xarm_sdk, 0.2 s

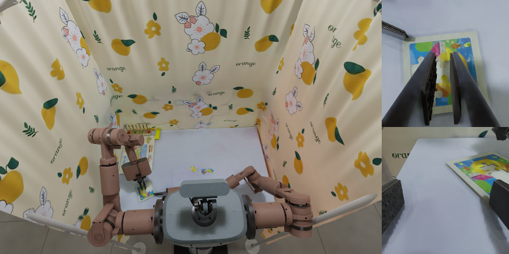R 178 265 20, 6 95 -32, 100 -7 -1, 82. L 258 336 59, -53 -15 -84, -28 96 0, 11. Camera -164 35 1288, 57 -1 -82, -5 -100 -3
right.set_servo_cartesian([177.9, 265.4, 20.4, -179.1, -71.6, 85.2])
right.set_gripper_position(848)
left.set_servo_cartesian([257.5, 335.6, 58.7, 179.8, -33.1, -163.9])
left.set_gripper_position(118)

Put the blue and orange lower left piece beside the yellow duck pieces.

right.set_servo_cartesian([178.0, 265.4, 20.4, -179.3, -71.5, 85.4])
left.set_servo_cartesian([257.4, 334.7, 50.9, 180.7, -33.1, -164.8])
left.set_gripper_position(107)
